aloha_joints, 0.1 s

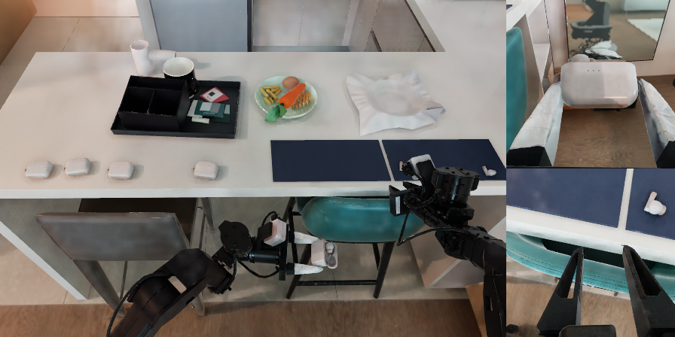R joints -5 116 -69 -11 14 -15, 501 -333 63, 83 18 -54, 26 -96 8, 33. L joints -40 152 -77 -83 -52 -12, 338 -132 30, -6 -100 7, -100 6 2, 60. Camera 1 2 749, 62 1 -79, 4 -100 1
[-0.694, 2.652, -1.337, -1.448, -0.912, -0.201, 0.59, -0.080, 2.021, -1.205, -0.192, 0.245, -0.261, 0.33]

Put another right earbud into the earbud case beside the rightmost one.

[-0.694, 2.652, -1.337, -1.448, -0.912, -0.201, 0.19, -0.074, 2.076, -1.214, -0.300, 0.129, -0.151, 0.34]
